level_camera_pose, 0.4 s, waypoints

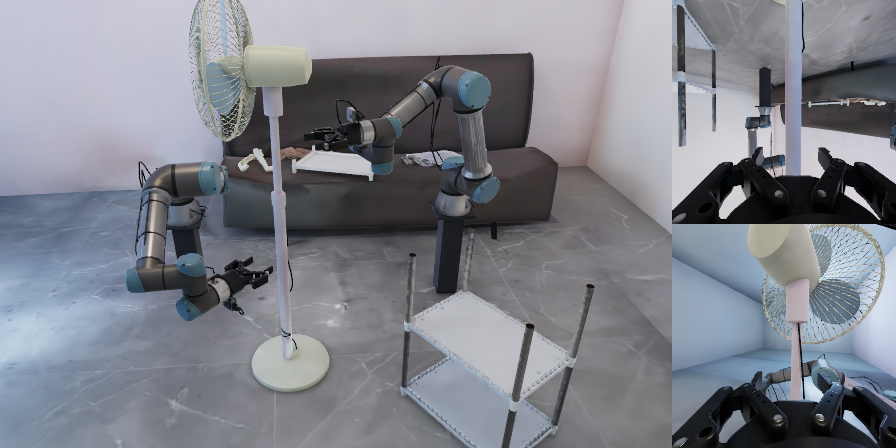R -94 618 1622, -91 0 -42, -42 0 91, 88. L -258 993 1499, 62 1 78, -78 0 62, 87. Camera 1205, -1 49 87, 100 2 0
R476654655409500458458500591088 L435748625562501578422500562087

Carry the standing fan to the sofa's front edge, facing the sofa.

L436748630
